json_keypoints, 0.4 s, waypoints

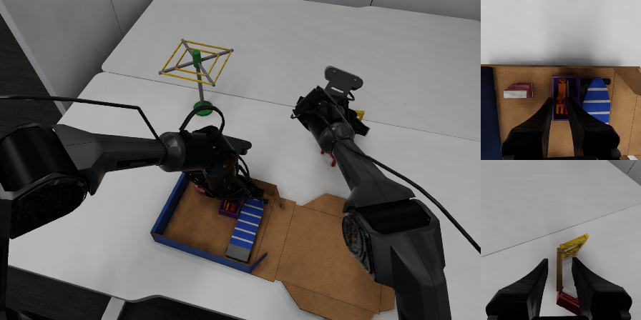R 598 -144 102, 65 -28 -71, -38 -93 1, 35. L 363 60 39, 20 -2 -98, -7 -100 0, 22. Camera 5 -61 689, 57 15 -81, 25 -97 0
{"right": {"points": [519.4, -110.8, 186.9, 608.2, -118.2, 101.9, 587.4, -169.6, 102.7]}, "left": {"points": [338.9, 62.5, 156.4, 361.5, 39.3, 39.0, 364.4, 81.3, 38.8]}}

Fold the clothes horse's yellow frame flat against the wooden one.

{"right": {"points": [521.3, -111.1, 188.8, 610.7, -117.6, 104.4, 590.2, -168.7, 104.6]}, "left": {"points": [339.6, 62.5, 196.3, 363.4, 39.4, 79.0, 366.7, 81.5, 79.0]}}
